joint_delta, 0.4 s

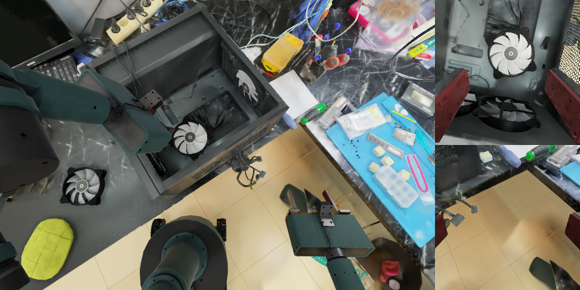R joints 76 -82 68 139 -18 -75 -158, 327 -422 127, 79 -1 -62, -1 -100 1, 86. L joints -142 -133 128 -64 -5 107 -14, 486 -53 255, 25 -24 -94, -71 -71 0, 54. Camera 331 -182 651, 25 0 -97, 0 -100 0

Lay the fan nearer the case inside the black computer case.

L494500497500498505500499
